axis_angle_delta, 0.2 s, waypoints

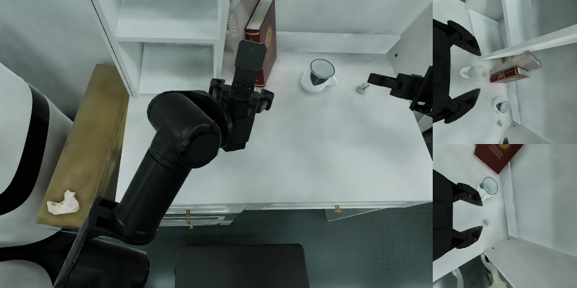R 597 -350 166, 72 -14 -68, -19 -98 1, 61. L 542 72 200, 78 -23 -59, -27 -96 1, 92. Camera 151 186 719, 40 -7 -91, -3 -100 6

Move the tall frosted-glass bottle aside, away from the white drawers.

right position: 0.0 0.0 0.0; rotation: -0.31 0.82 -0.48 0.1; gripper: 6.2
left position: 0.0 -0.2 -0.1; rotation: 0.94 0.22 -0.27 0.5
